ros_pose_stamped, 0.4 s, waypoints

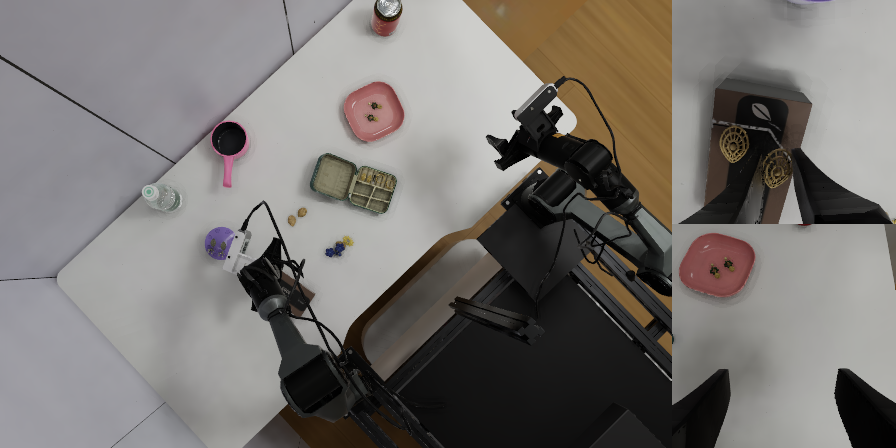R 172 -305 230, 63 0 -78, -1 -100 -1, 68. L 294 257 66, 0 0 -100, 49 -87 0, 20. Camera 216 134 1436, 4 -5 -100, -69 -72 0
right_pose: {position: {x: 0.1722, y: -0.3053, z: 0.2304}, orientation: {x: -0.943, y: 0.005, z: -0.332, w: 0.002}}
right_gripper: {position: 0.0684}
left_pose: {position: {x: 0.2945, y: 0.2572, z: 0.0657}, orientation: {x: 0.968, y: 0.251, z: -0.002, w: 0.001}}
left_gripper: {position: 0.0203}

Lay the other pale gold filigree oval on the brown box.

right_pose: {position: {x: 0.1723, y: -0.3052, z: 0.2304}, orientation: {x: -0.943, y: 0.001, z: -0.332, w: 0.003}}
right_gripper: {position: 0.0690}
left_pose: {position: {x: 0.2945, y: 0.2572, z: 0.0557}, orientation: {x: 0.958, y: 0.286, z: 0.000, w: 0.001}}
left_gripper: {position: 0.0139}
